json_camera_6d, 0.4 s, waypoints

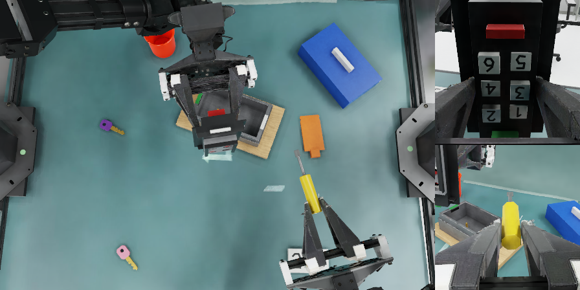R 145 93 565, -26 -93 25, 96 -28 -5, 15. L -2 -30 590, 17 96 -24, -99 16 -7, 48. Camera 769, -1 -21 -98
{"right": {"position": [0.145, 0.093, 0.565], "rotation": [-0.115, -0.229, -0.967, 0.959, -0.280, -0.048], "gripper": 0.015}, "left": {"position": [-0.002, -0.030, 0.590], "rotation": [0.030, -0.244, -0.969, -0.985, 0.156, -0.069], "gripper": 0.048}}

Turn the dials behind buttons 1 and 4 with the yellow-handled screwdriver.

{"right": {"position": [0.130, 0.088, 0.566], "rotation": [0.017, -0.165, -0.986, 0.980, -0.193, 0.049], "gripper": 0.000}, "left": {"position": [0.051, -0.054, 0.588], "rotation": [0.010, -0.235, -0.972, -0.981, 0.186, -0.055], "gripper": 0.004}}
